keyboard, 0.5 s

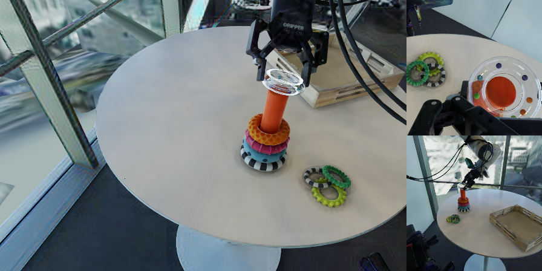R 147 295 417, -12 73 -67, -98 -20 -4, 83. Camera 500, 0 72 69, 100 0 0

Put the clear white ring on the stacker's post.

> a2 f8 s3 i3 l2 x40
